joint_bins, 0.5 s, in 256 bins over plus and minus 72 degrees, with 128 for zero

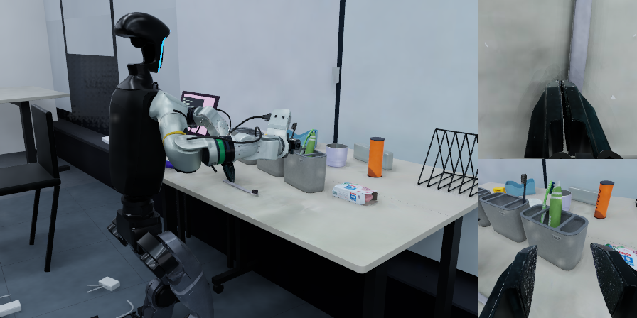R joints 21 -63 -32 -7 63 12 40, 276 -286 174, 88 46 -15, 46 -89 -2, 44. L joints -69 24 -63 0 -33 69 -32, 259 -35 13, 4 -37 -93, -100 -10 -1, 0. Camera -510 -1138 450, 56 78 -27, 81 -59 -1

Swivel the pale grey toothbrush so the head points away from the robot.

128 128 128 128 128 128 128 141 143 113 141 106 123 159 152 0
